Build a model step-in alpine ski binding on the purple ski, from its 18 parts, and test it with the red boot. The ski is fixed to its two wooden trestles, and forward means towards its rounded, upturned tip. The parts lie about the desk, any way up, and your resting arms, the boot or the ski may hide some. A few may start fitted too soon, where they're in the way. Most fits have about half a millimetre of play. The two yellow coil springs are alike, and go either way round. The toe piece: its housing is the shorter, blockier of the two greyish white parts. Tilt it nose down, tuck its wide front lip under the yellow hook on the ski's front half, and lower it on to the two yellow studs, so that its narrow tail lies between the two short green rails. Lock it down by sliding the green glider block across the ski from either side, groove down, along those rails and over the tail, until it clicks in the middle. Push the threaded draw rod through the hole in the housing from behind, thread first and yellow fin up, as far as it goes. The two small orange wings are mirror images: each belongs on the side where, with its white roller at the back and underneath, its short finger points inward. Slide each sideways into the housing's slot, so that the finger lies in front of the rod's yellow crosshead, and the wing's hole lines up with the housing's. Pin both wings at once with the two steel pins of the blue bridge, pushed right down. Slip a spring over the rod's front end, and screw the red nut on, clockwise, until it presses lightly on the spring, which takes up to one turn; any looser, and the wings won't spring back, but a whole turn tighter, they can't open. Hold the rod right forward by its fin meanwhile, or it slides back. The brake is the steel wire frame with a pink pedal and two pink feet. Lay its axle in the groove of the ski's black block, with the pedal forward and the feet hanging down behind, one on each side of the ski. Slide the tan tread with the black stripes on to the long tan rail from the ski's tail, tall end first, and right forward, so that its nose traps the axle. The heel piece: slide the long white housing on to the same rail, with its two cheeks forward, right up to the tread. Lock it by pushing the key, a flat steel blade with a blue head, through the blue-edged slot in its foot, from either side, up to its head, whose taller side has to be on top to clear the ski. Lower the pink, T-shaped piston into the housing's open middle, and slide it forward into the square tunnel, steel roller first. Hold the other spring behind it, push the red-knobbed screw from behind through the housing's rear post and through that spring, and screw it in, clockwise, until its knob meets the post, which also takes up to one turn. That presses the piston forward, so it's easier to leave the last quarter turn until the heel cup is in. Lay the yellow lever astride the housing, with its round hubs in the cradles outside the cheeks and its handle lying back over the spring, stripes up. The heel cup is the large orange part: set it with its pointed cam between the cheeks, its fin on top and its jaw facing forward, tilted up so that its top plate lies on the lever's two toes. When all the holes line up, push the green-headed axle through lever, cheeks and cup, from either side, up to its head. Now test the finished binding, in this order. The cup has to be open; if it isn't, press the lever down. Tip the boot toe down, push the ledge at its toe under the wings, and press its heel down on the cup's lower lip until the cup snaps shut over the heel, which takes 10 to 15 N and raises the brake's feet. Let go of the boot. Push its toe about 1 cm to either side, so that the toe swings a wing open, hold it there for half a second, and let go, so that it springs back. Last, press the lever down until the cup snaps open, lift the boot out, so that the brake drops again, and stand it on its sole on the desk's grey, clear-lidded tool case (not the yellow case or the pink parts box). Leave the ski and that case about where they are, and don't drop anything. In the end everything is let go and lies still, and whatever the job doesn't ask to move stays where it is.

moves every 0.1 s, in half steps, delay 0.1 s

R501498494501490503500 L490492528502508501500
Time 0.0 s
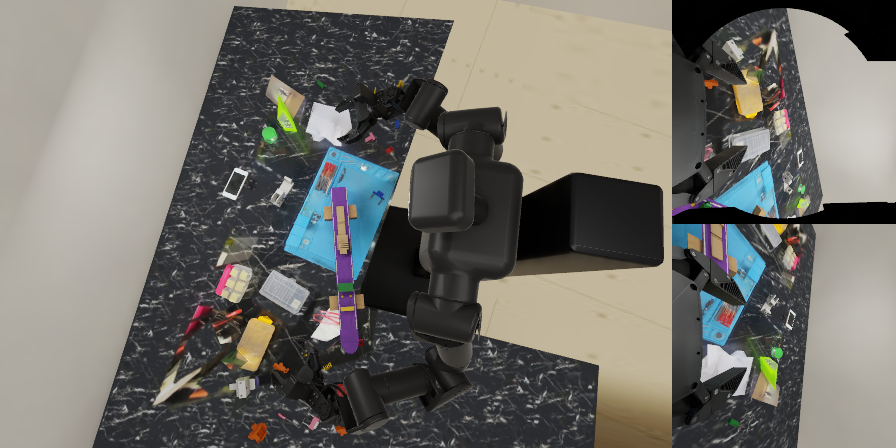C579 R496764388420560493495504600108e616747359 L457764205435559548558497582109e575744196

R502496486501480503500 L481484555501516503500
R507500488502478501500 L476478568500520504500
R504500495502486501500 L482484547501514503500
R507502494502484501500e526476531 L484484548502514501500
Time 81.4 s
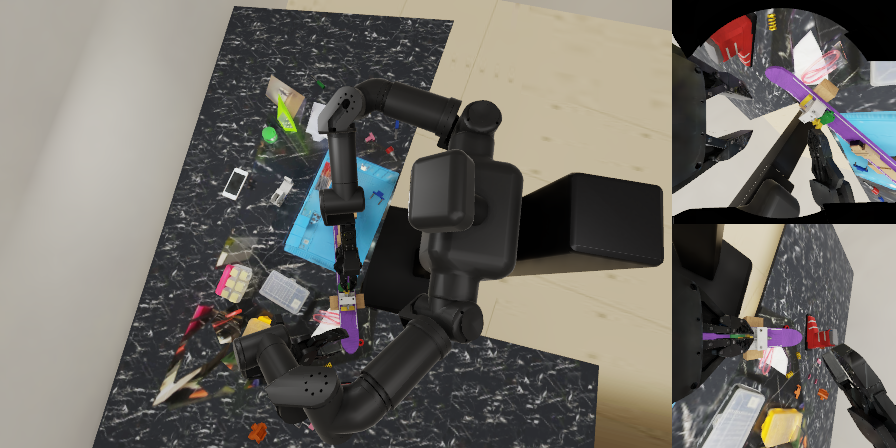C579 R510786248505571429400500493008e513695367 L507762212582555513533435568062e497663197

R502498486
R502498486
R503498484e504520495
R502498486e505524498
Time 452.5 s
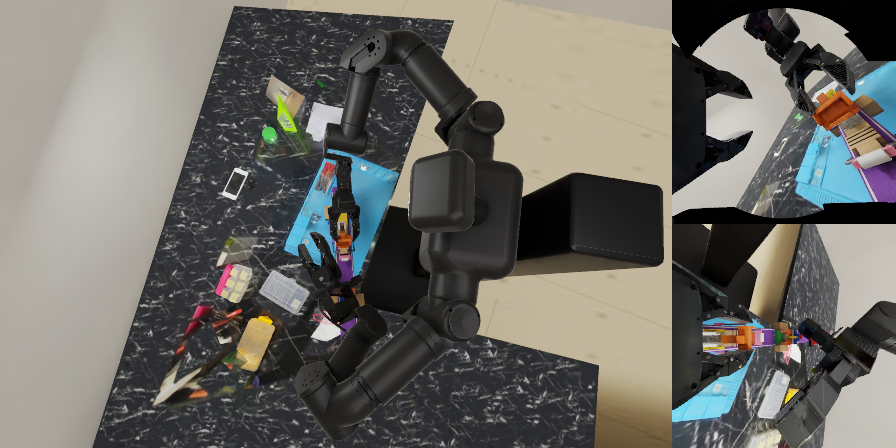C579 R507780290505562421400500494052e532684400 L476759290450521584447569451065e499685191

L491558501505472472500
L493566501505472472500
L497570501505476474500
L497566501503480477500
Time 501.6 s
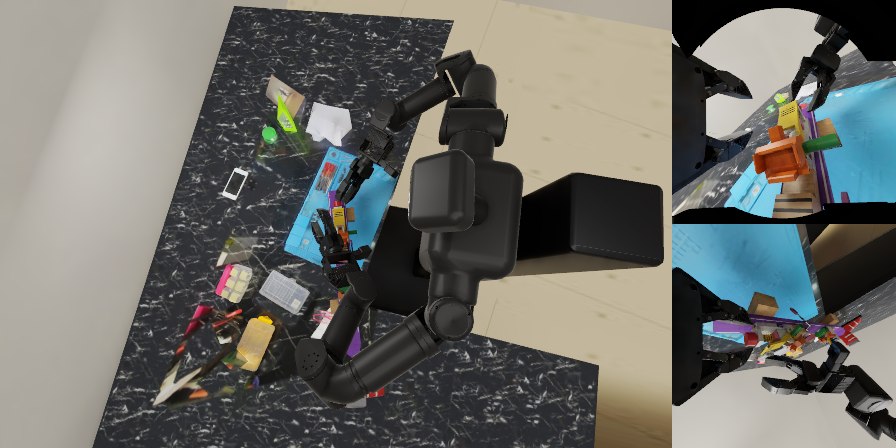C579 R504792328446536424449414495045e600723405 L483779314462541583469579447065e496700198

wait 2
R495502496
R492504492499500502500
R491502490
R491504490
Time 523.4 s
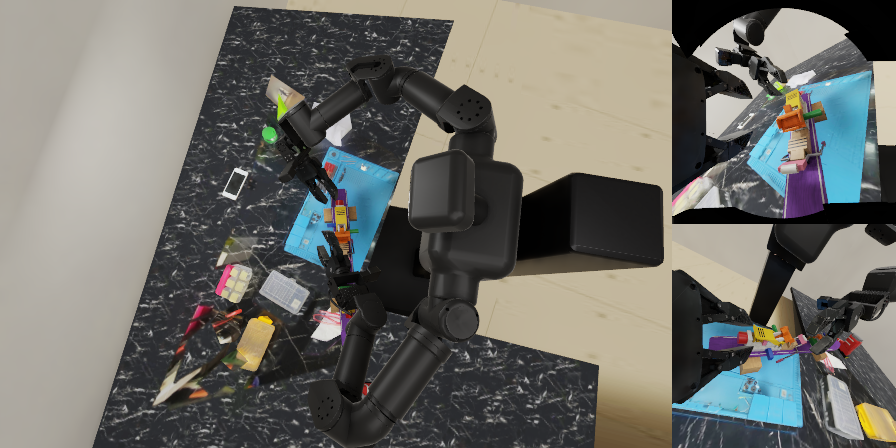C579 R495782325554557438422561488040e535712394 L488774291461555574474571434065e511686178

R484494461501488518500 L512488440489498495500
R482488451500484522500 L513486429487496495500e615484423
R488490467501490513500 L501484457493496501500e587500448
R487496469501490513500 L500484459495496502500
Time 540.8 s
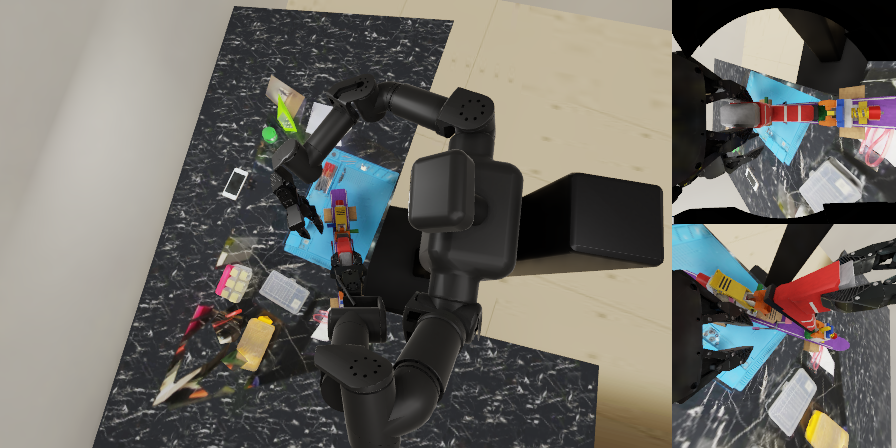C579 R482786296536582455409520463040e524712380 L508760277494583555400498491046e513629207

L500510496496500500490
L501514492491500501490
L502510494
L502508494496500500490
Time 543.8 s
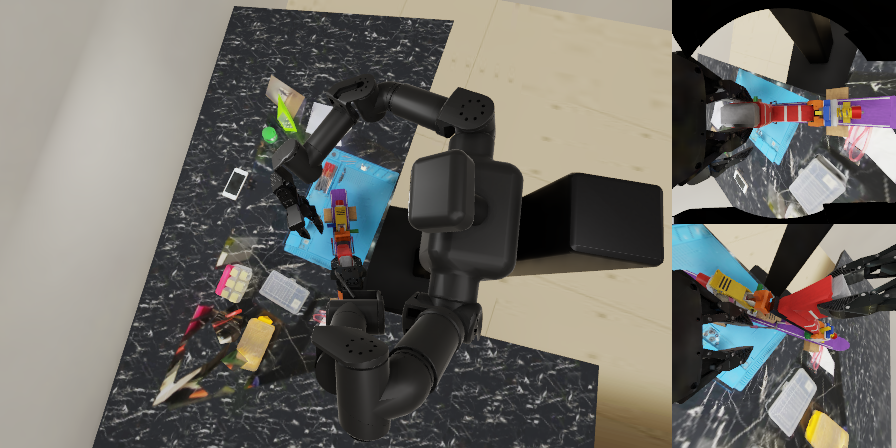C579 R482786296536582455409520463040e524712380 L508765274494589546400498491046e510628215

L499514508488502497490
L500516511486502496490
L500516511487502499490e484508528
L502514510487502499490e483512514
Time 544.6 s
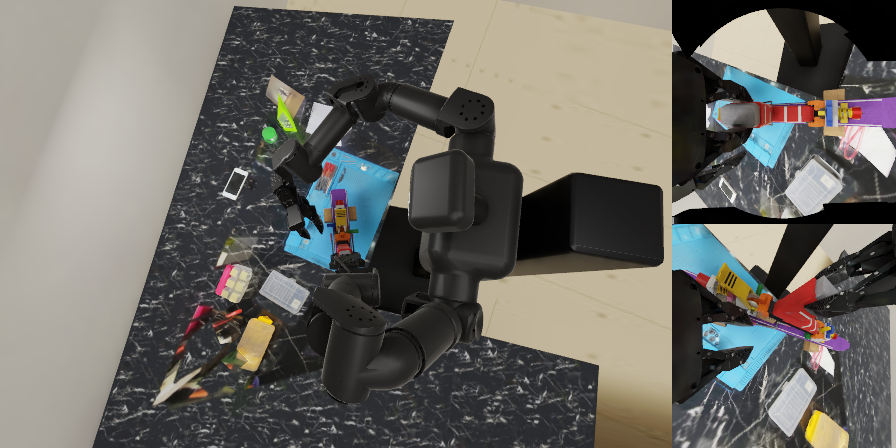C579 R482786296536582455409520463040e524712380 L508770277496594533400499492046e506630225

L498508504494500499490e484518487
L498510506494500499490
L498508506494500499490
L498504504
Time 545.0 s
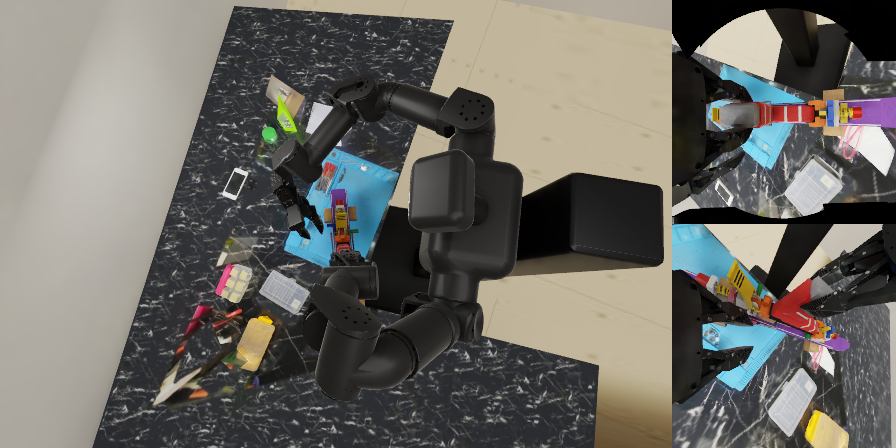C579 R482786296536582455409520463040e524712380 L508771279496596528400499492046e504632225

Le495508487
Le494508482
hold
hold
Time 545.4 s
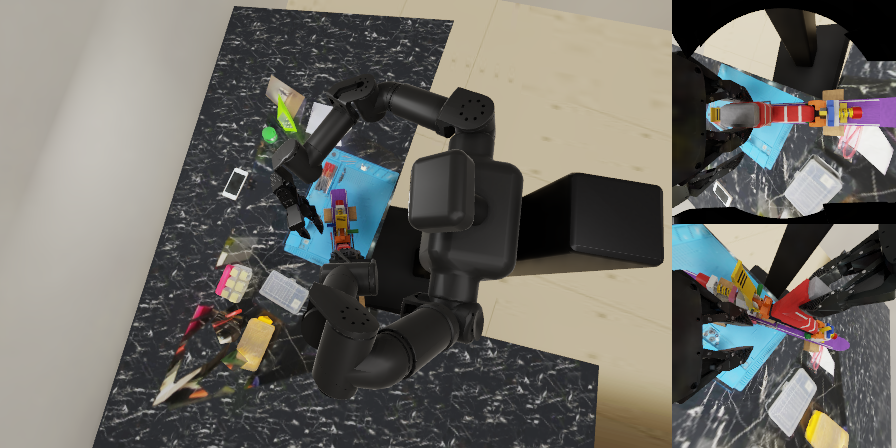C579 R482786296536582455409520463040e524712380 L508771279496596528400499492046e503633225

hold
L498500499500500500522
L498500499500500500522
L498500499500500500519
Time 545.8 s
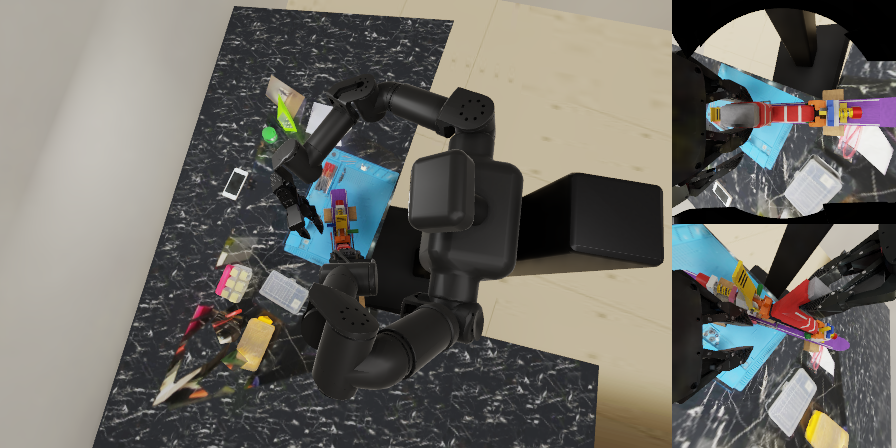C579 R482786296536582455409520463040e524712380 L508771278496596527400499492059e503633225

L500500500500500500508e497506488
Le497506488
L502498505
hold
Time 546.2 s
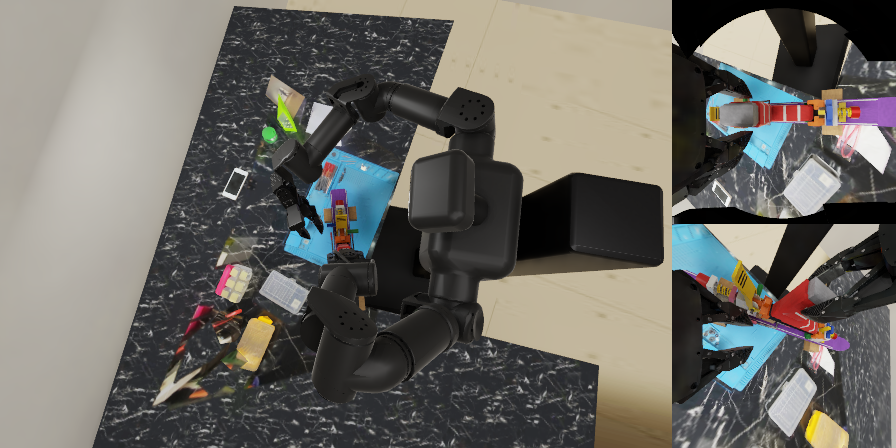C579 R482786296536582455409520463040e524712380 L507771278496596527400499492066e503633224

hold
hold
hold
R511464500501484507460 L501470492
R521428502503470514460 L503440484
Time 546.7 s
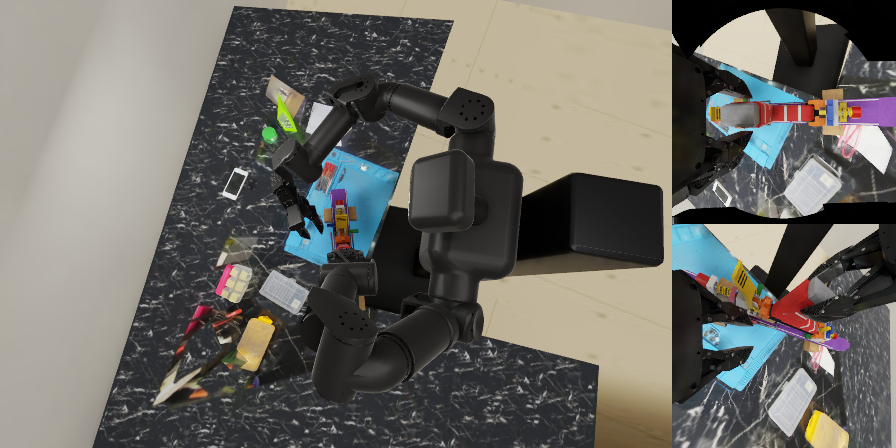C579 R484784296537582457411519459030e524710381 L508769278497596527400499492066e506631221

R516418503505466519471 L502426475
R517430505505466519490 L505424467e581456426
R518450503504470517500 L520454454503498499500e565484414
R514466504503474514500 L531482448503500497500
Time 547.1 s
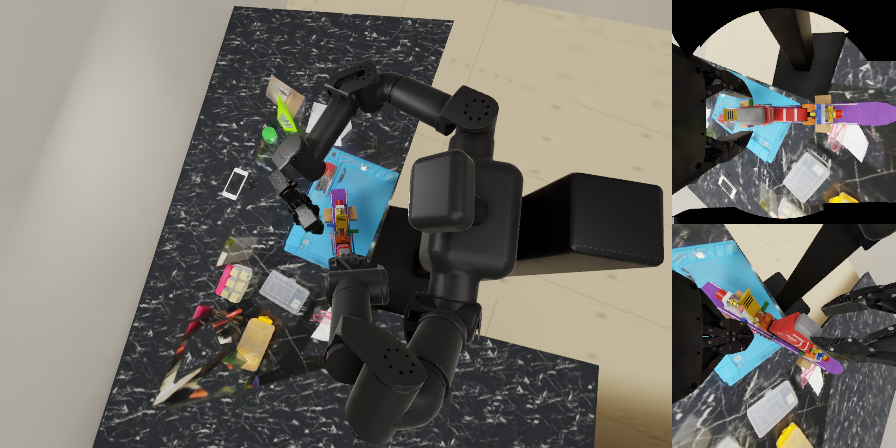C579 R488770296536588468421510439000e523703383 L510756271497596528400499492066e518625209

R514474504503476512500 L538496440502500494500
R514476504503476512500 L528506440503498493500
R516478504503476514500 L520518437504498491500
R514480504503478512500 L519522441505498489500e536550415
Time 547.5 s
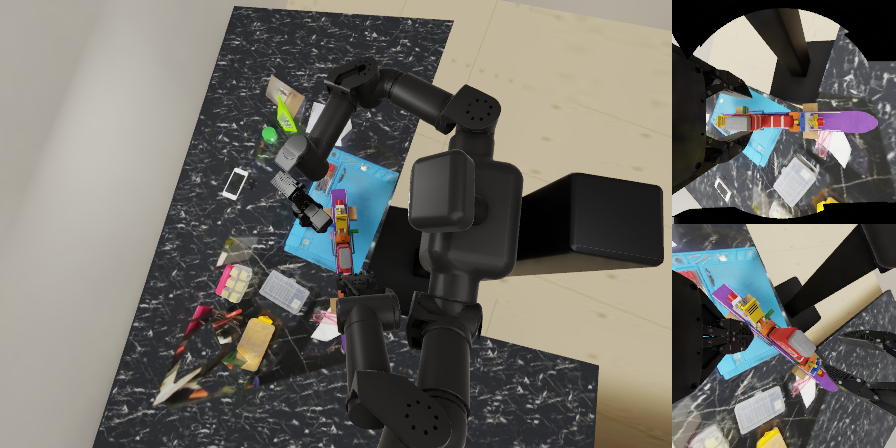C579 R491765297532591475432504426000e522699384 L515758258502595530400504493066e526629193

R514482504503478512500 L503534451505496487500e514556432
R514484504503476514500 L484548461505496487500
R516486504503476512500 L477550462504496486500
R514488504503478512500 L472552479504498486500
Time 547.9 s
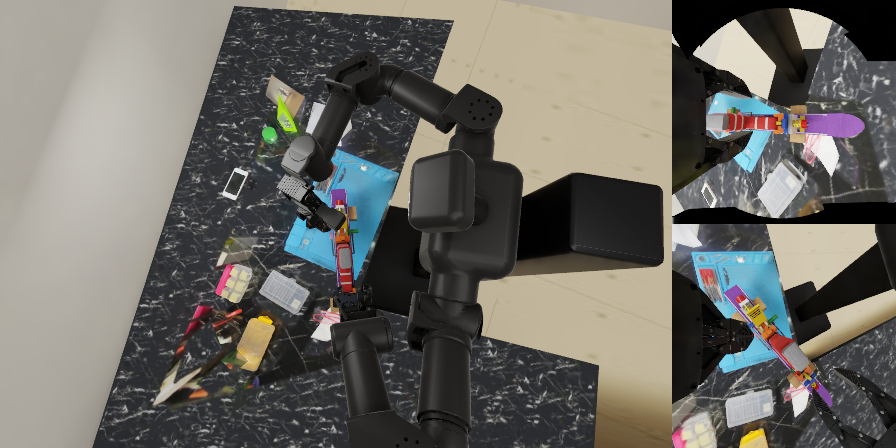C579 R494762297528594483445501416000e521696385 L513766249510594533401513492066e526639182

R514488502503476512500 L460554492504498486500
R514490502504476510500e494468499 L460552498505498489500
R514492504503478512500e494466499 L457550510503500493500
R514494504503476512500 L455546520501500492500
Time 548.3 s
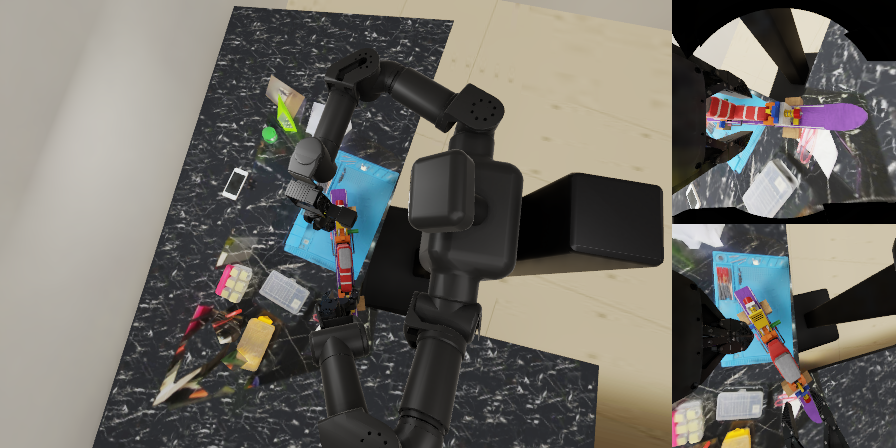C579 R498761298522597489460499408000e521693385 L504776249516592535402520491066e517649183

R514496504503476512500 L455542524503500493500
R514500502503478512500 L456542527502500494500
R517500501503476512500 L455540529501500494500
R514502502504478510500 L460534528
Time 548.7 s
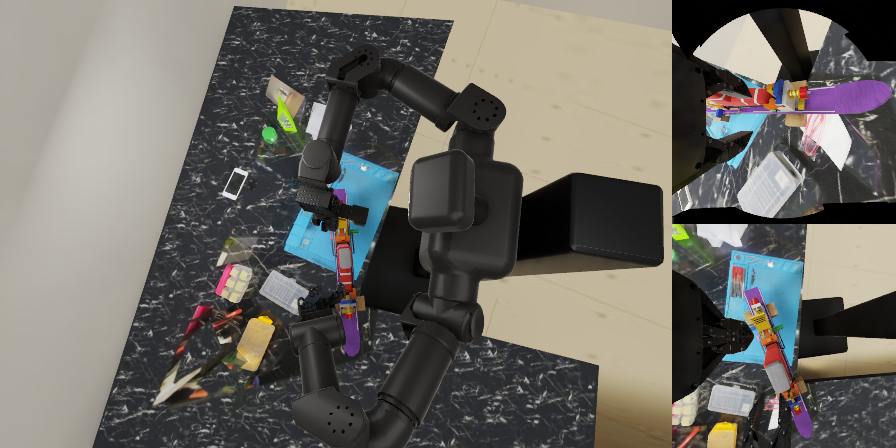C579 R501761298515599494476498403000e520689385 L494784254520591537403525491066e506655188

R509500499501486507500e496476498 L474524520
R514510502502480510500e496478498 L492510508
R517518505505470515500
R517516501502480510500
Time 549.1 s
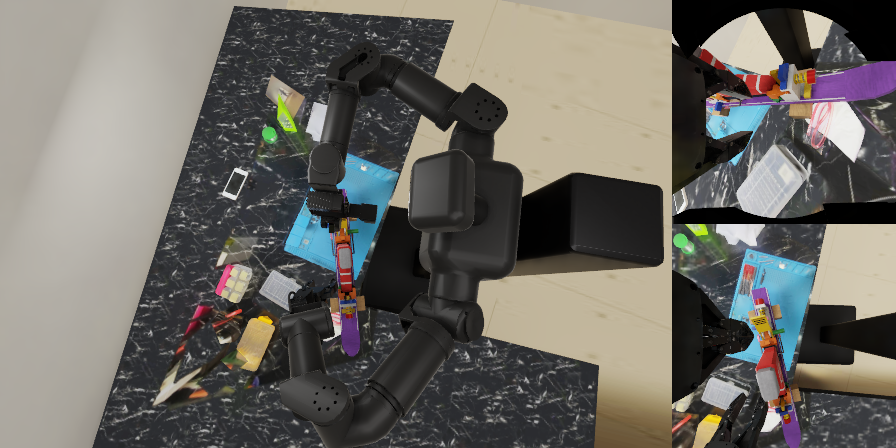C579 R503763299508600498492498400000e520687384 L490787256520591537404525492066e502658193

R511514500502488505500
R506516501501488507500
R509518499502488505500
R509514499503490503500
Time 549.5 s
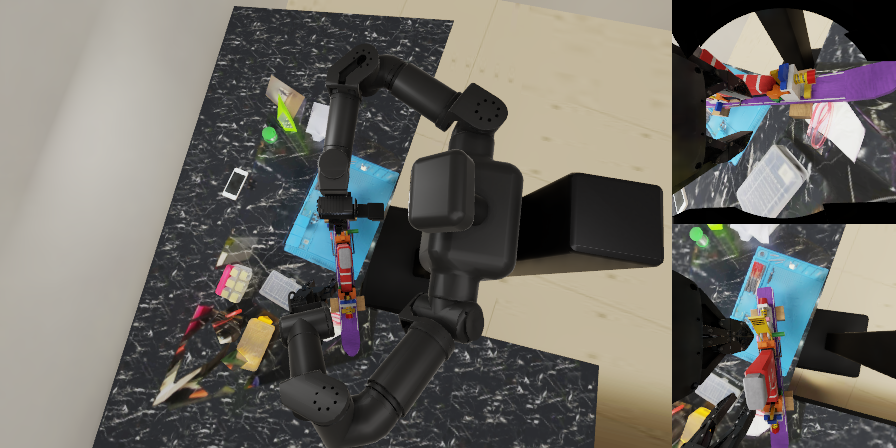C579 R505766299503600500500500400000e519687384 L491787256521591537404525492066e502658193

R507512499501492503500
R507512499501494503500
R507512499501494503500
R507510499499494502500
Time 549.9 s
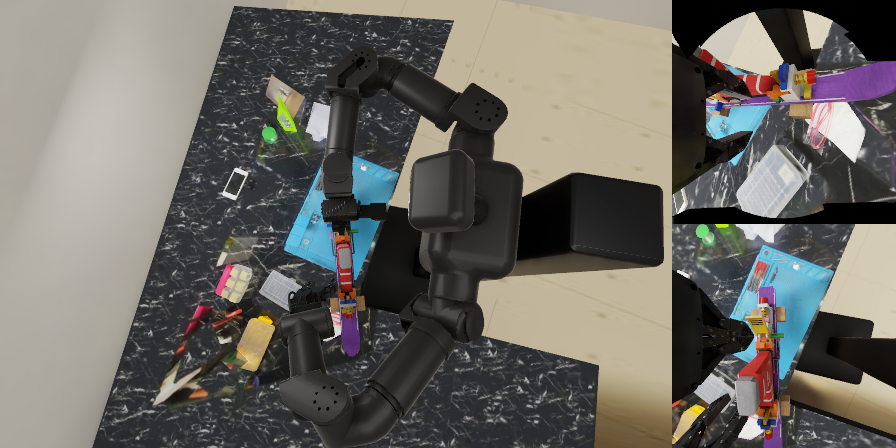C579 R506768299501600501505501400000e519688383 L491787256521591537404525492066e501658193

R507510499499494502500
R504506500
R504502502
hold
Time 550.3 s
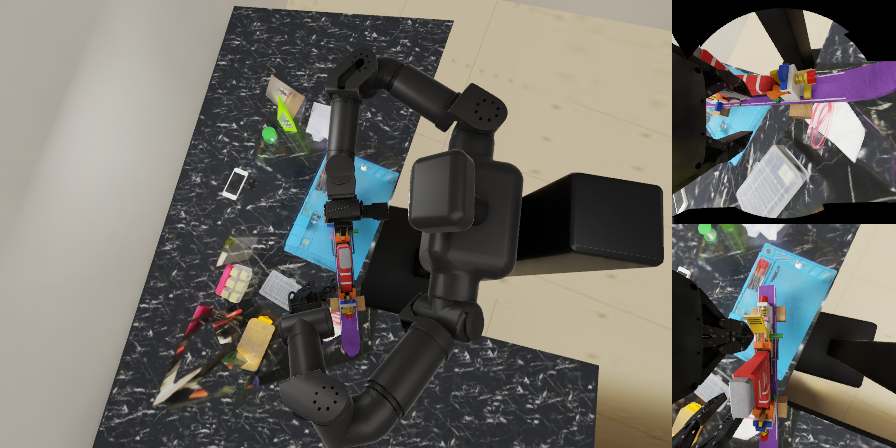C579 R506769299500600501507501400000e519688383 L491787257521591537404525492066e501658193

hold
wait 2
L500500500501500498460
L500500500501500498460
L500502500500500500460
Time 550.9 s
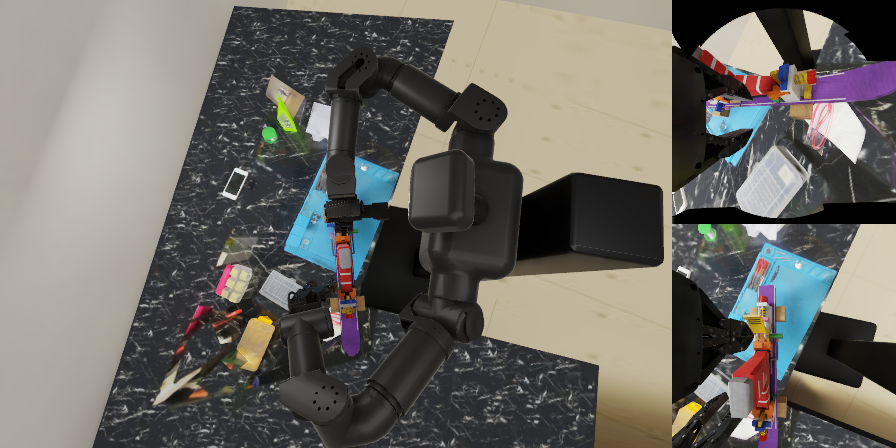C579 R507769299500600500508500400000e519688383 L491787256521590537404526492038e501658193

L500500500500500500462
L500500500500500500473
L500500500500500500488
hold
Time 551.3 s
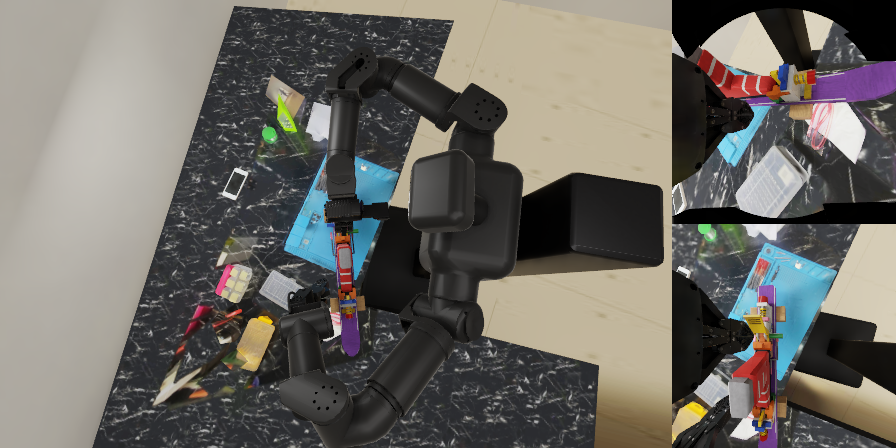C579 R507769299500600500508500400000e519688383 L491787257522590537404526492000e501659193

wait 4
L514512504
L528524505
L540528504
L536524502
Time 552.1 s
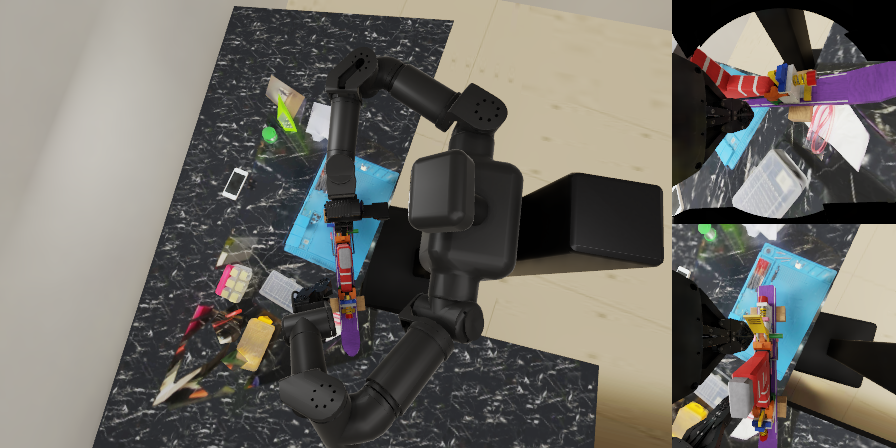C579 R507769299500600500508500400000e519688383 L494790257521590537404526492000e501660193

L527516503503502499500
L525508502
L524504499
L522502500
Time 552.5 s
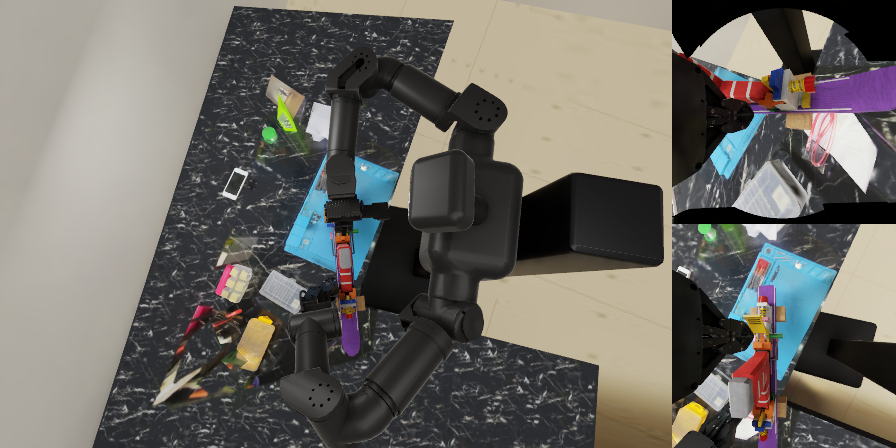C579 R507769299500600500508500400000e519688383 L499793258522590538404526493000e500662192

L517502501
L515500500
L516500498
L516500498
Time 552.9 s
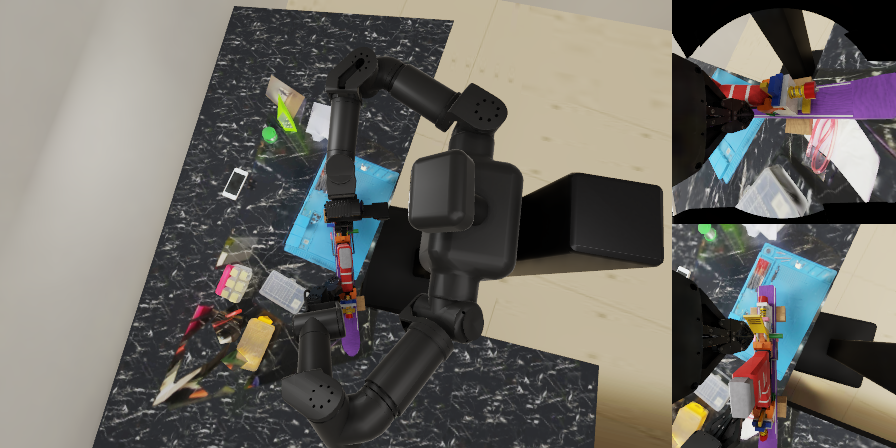C579 R507769299500600500508500400000e519688383 L501793258521590538404525493000e501662192

L520500498
L522500499
L520500498
L519500497
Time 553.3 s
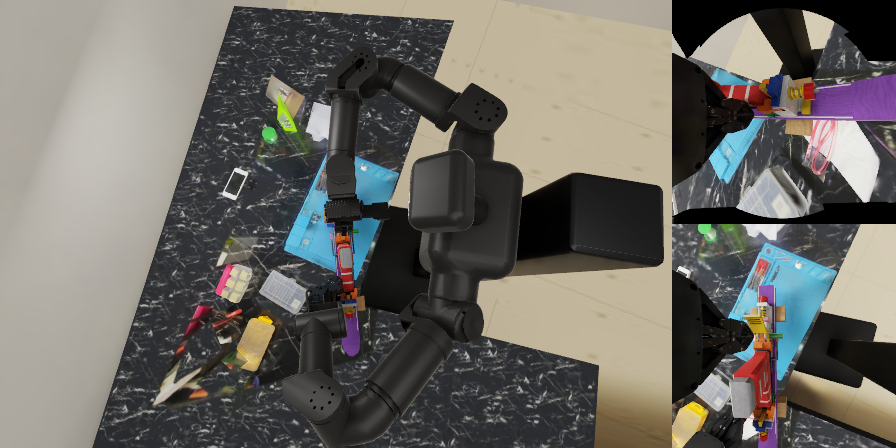C579 R507769299500600500508500400000e519688383 L502793258520590538403525492000e501662192

L516500498
L516502498
L514502497
L514502497
L514502497
L514502497
L516502498
L514500497
L512500498
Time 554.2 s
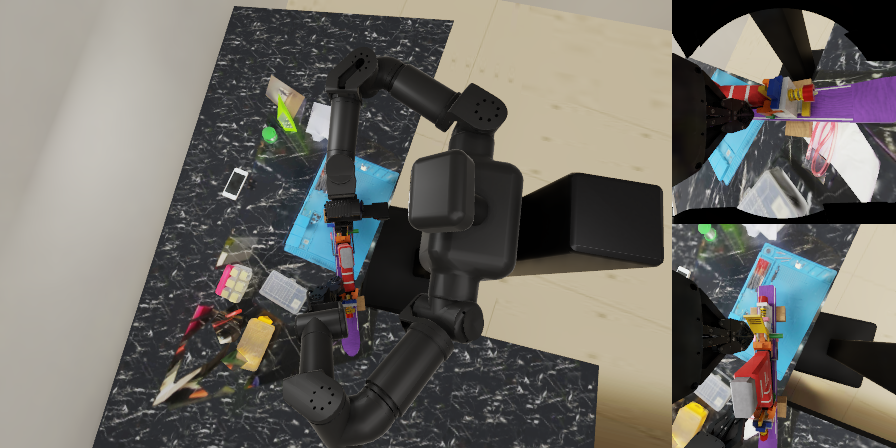C579 R507769299500600500508500400000e519688383 L502793258520590538403525493000e501662192

L510500498
L510500498
L510500498
L510500498
L510500498
L510500498
L510500498
L510500498
L510500498
L480498496
L457496495
L443496495
L449496498
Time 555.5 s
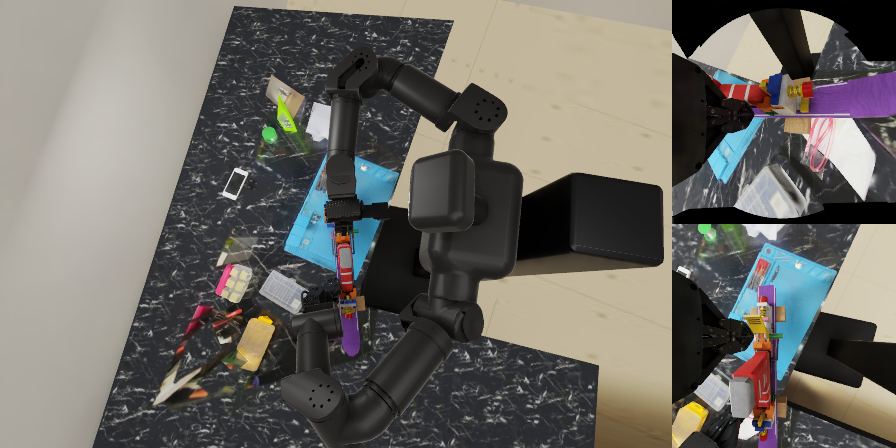C579 R507769299500600500508500400000e519688383 L498792257523590538404528493000e501661192

L459466500
L464436502
L469450502
L480482502
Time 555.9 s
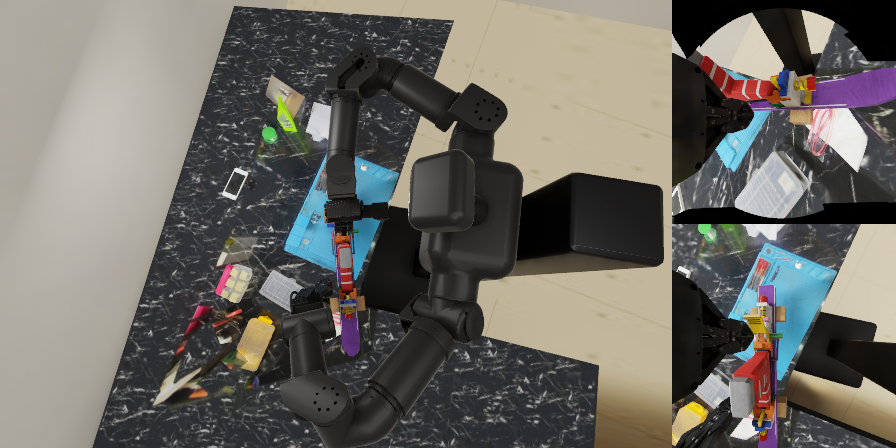C579 R507769299500600500508500400000e519688383 L492784257523590538404527493000e502658192

L492498499
L493498501
L493498501
L491498501
L491498501
L491498501
L491498501
L491498501
L493498501
L493498501
L496498500
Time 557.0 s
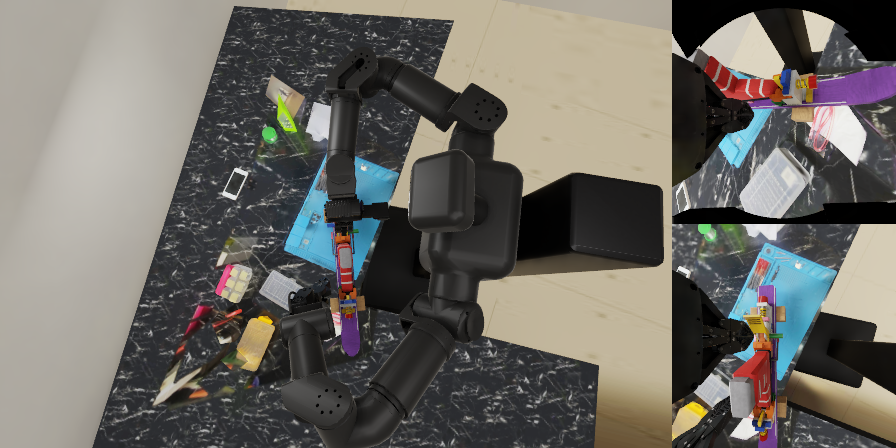C579 R507769299500600500508500400000e519689383 L492784257522590538404527493000e503657192

L496498500
L496498500
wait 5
R499512508
R499524517
R501530522
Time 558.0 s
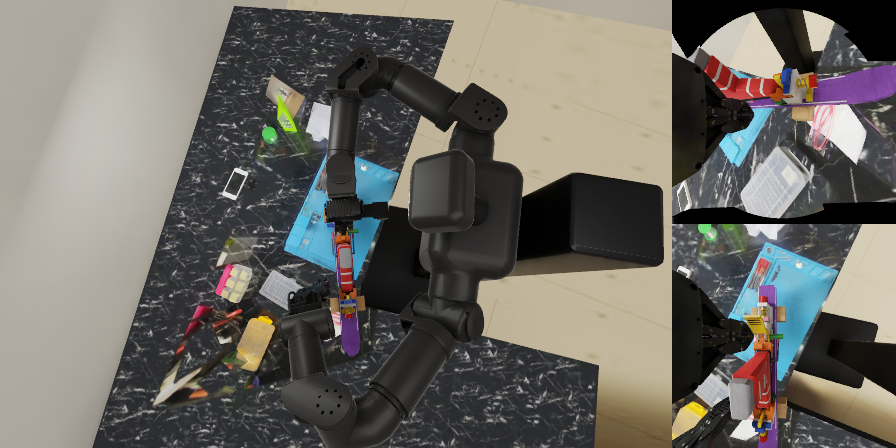C579 R506771300499600500508500400000e520689384 L491784257522590538404526493000e503657192

R501530522
R501528522
R501528522
R500524522
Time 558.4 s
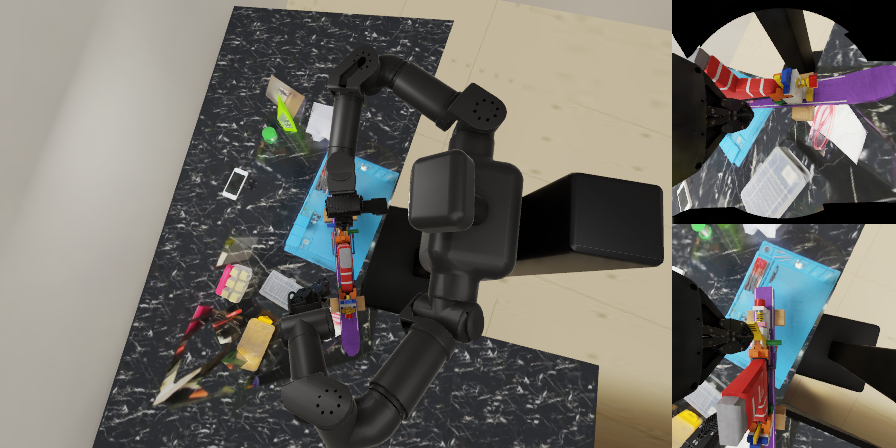C579 R507777304500600500508500400000e522691387 L491784257522590538404526493000e503657192

R500518522
R498516521
R500518522
R500520522
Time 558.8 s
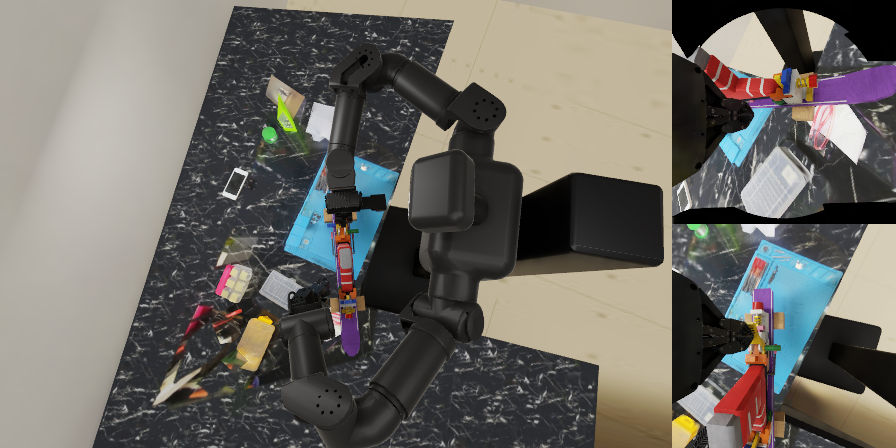C579 R506779307500600499508500400000e524692389 L491784257522590538404526493000e503657192

R499522523
R499516517
R499506506
R500484489
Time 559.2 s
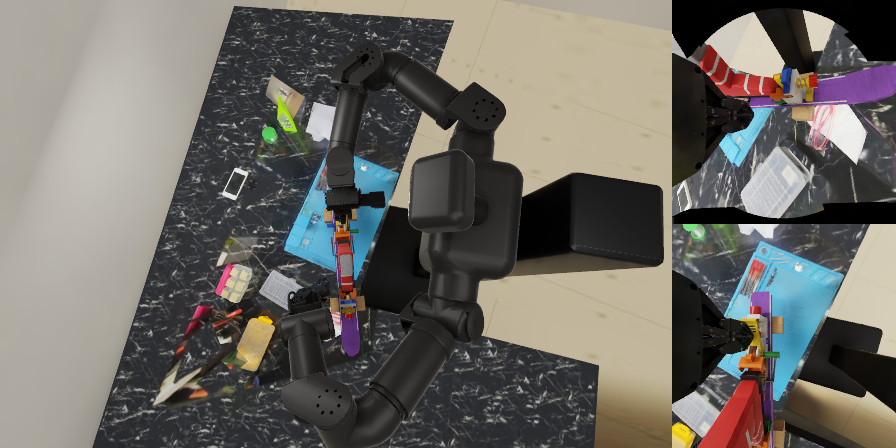C579 R506782310500600500508500400000e524692390 L491784257522590538404526493000e503657192

R500468478e494500493
R498458469e490498487
R501460466
R502476479
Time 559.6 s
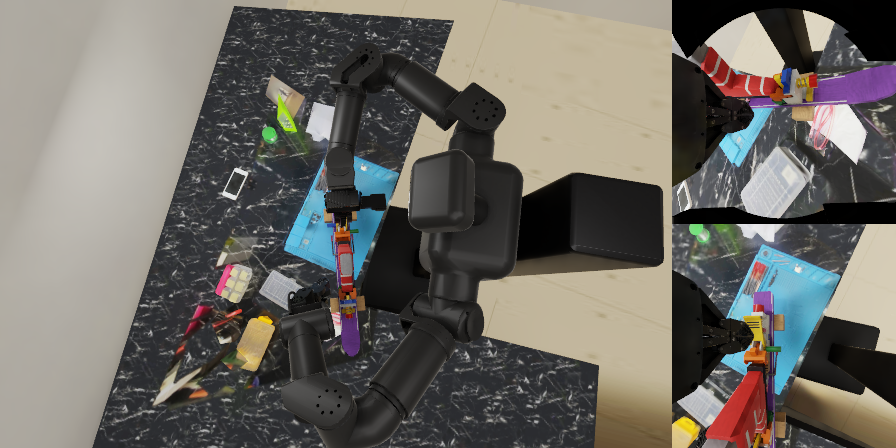C579 R507776306501600501507501400000e523692389 L491784257522590538404526493000e503657192

R498490490
R499496497
hold
hold
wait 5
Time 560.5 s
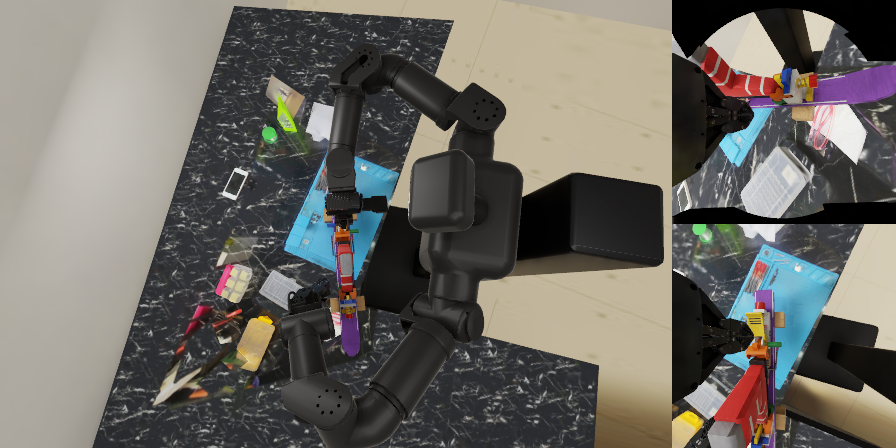C579 R507774305500600501508501400000e522691388 L491784257522590538404526493000e506656189

L506480466501500503540
L512458431504498506540
L517448418508496508540
L519442424509496508540
L526432439514496513529
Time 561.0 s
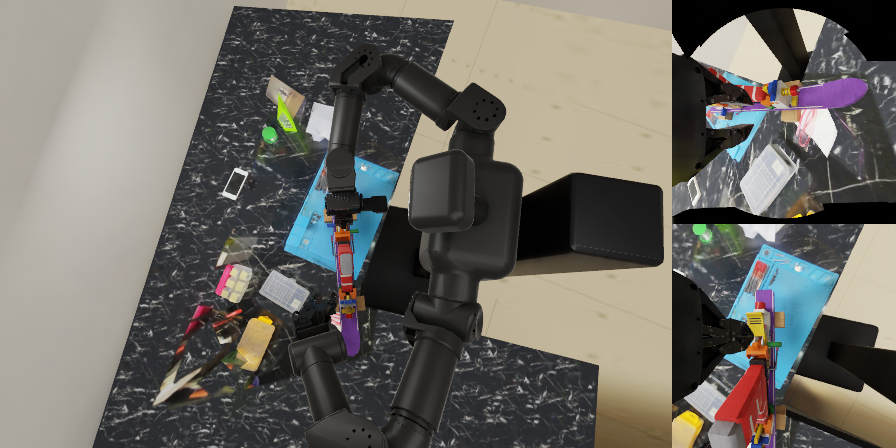C579 R507774305500600501508501400000e522691388 L495775241518589542403522493050e522651178

L532424451518496519518
L545424482521494522507
L553426507521492522500
L546450539517496516500
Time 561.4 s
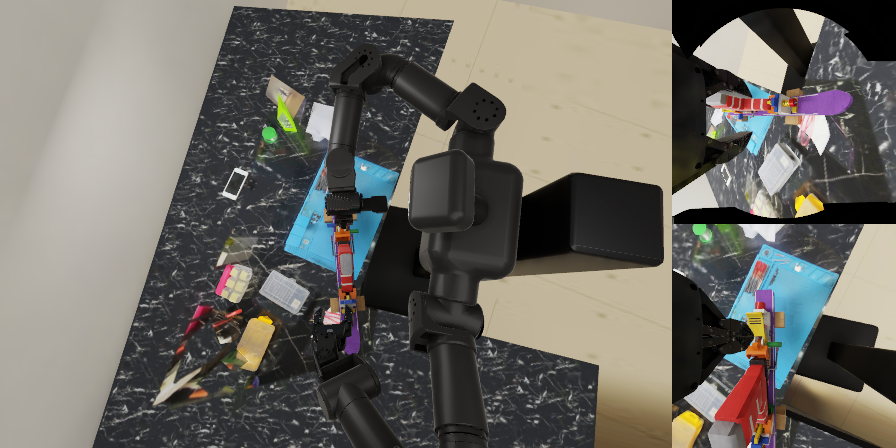C579 R507774305500600501508501400000e522691388 L503759238503584555401508493068e543641174

L531478555511496511500
L528488557509498508500
L521492533506500502500
L512498527504500502500
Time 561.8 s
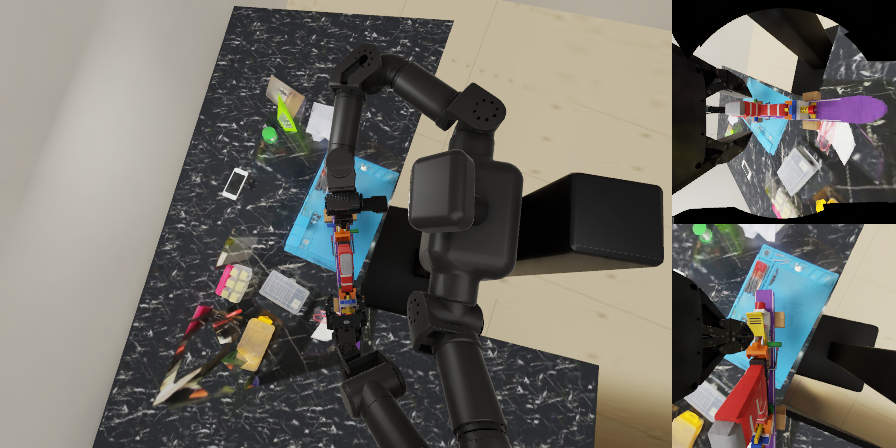C579 R507774305500600501508501400000e522691388 L508756247497580560400503492068e549637175

L508502532
L511502535504500502500e479502504
L510500528e481498505
L511502520
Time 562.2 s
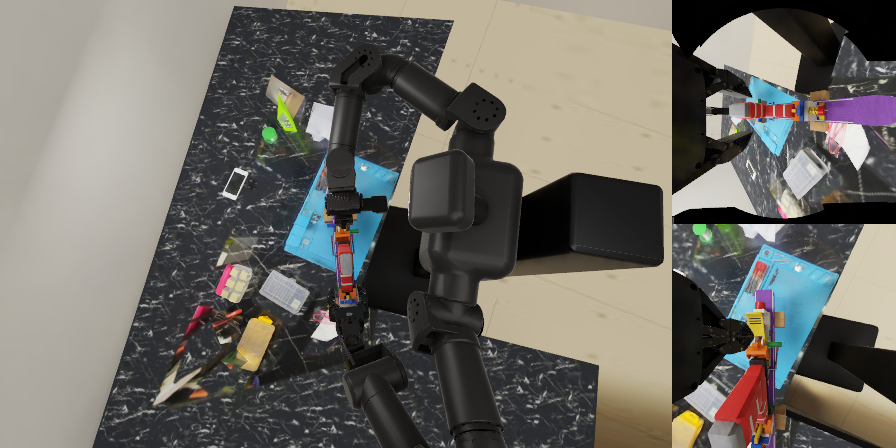C579 R507774305500600501508501400000e522691388 L508756252495579561400501491068e547638175

L508502517
L508502517502502501500
L507502514
L508502512
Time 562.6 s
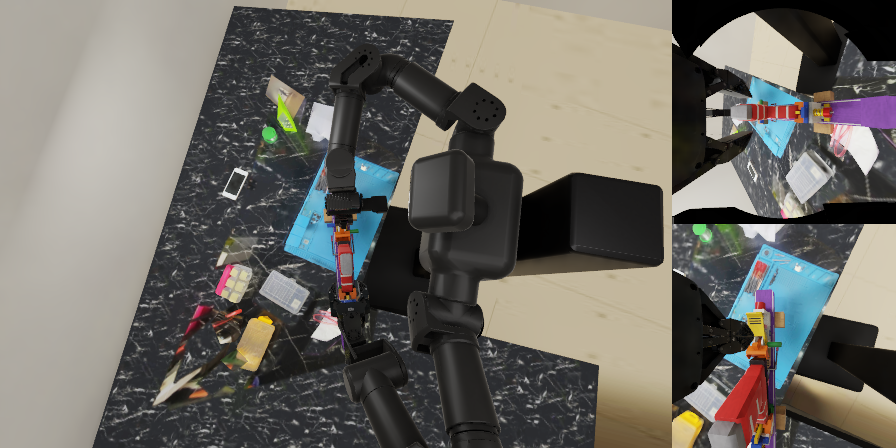C579 R507774305500600501508501400000e522691388 L509756255495579562400500492068e546638174

L506502511
L505502513503500499500
L505500509e489494506
L505500504e492490509
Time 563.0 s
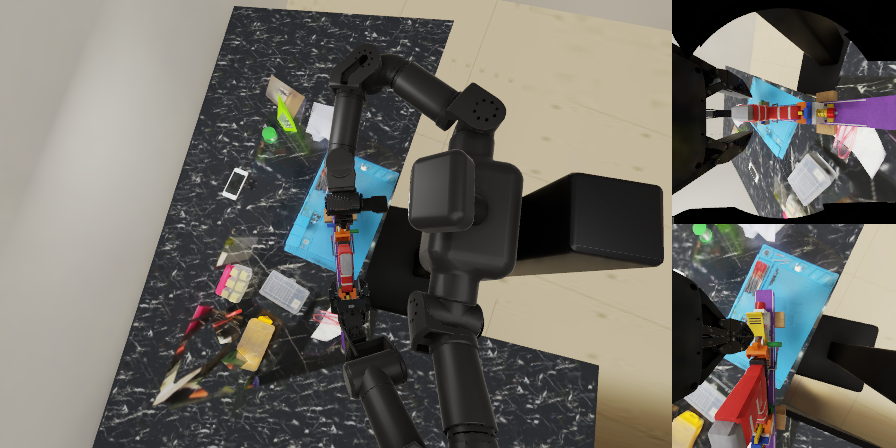C579 R507774305500600501508501400000e522691388 L509756257495578563400500492068e545639174

L504502500
hold
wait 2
L502516512
L501530524
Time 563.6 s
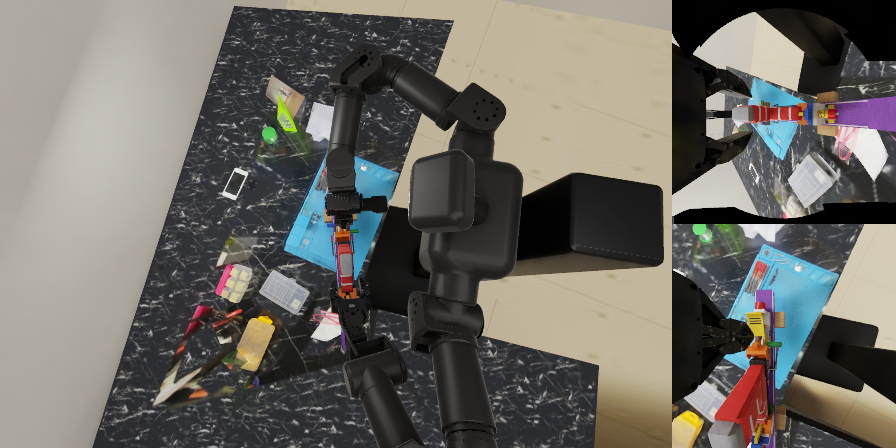C579 R507774305500600501508501400000e522691388 L509757258494578562400500491068e542641174

L502534531
L500532530
L501520518
L500516515e477522499
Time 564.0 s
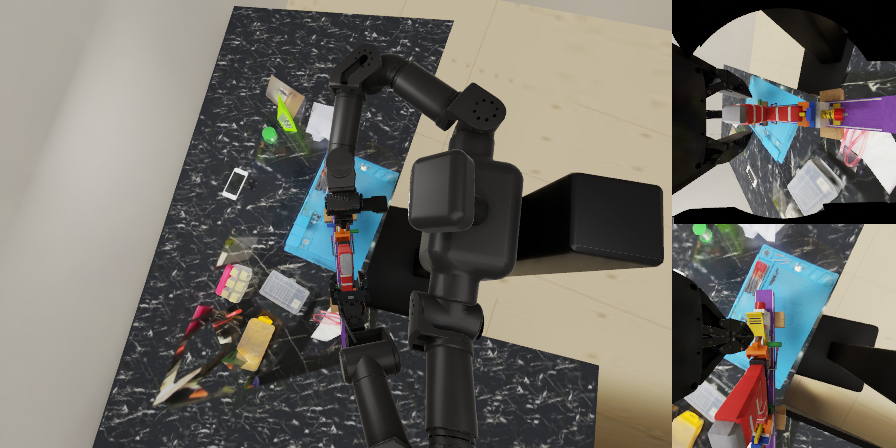C579 R507774305500600501508501400000e522691388 L510763263495578563400501492068e536650171

L496520514e475528498
L500520515
L501514513
L500512511
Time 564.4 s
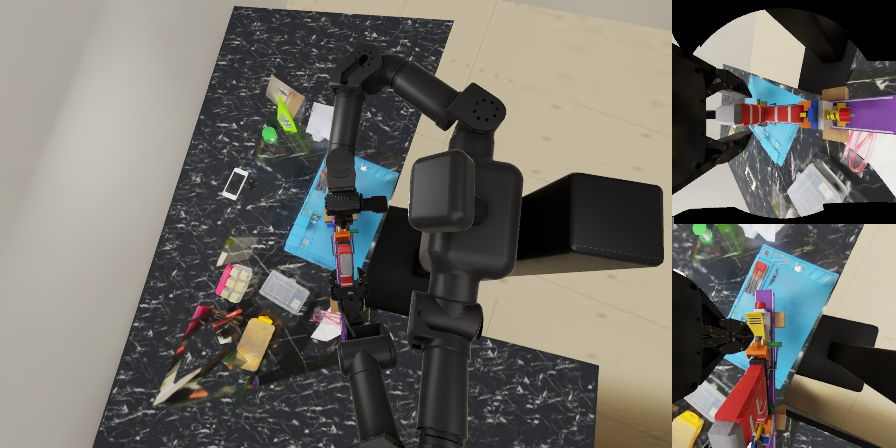C579 R507774305500600501508501400000e522691388 L509767266495578563400500492068e532655170

L499510508
L499510506
L499510506
L499510506
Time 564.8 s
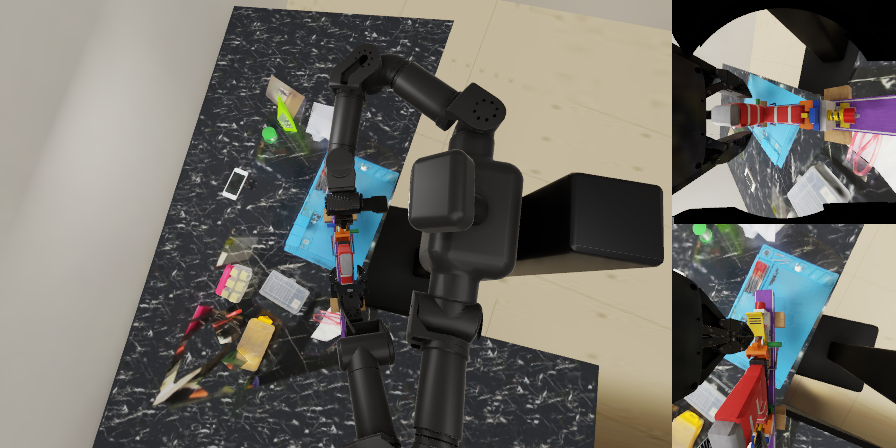C579 R507774305500600501508501400000e522691388 L509769268495578563400501492068e531659169

L498508506e488510502
L498506504e490502504
hold
hold
